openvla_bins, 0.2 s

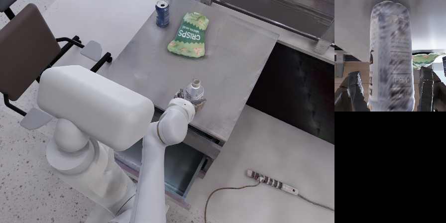R 98 -56 977, 38 -43 81, -89 -42 20, 82. Camera 970, 0 -42 -91

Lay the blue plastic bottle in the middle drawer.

128 128 128 128 128 129 93
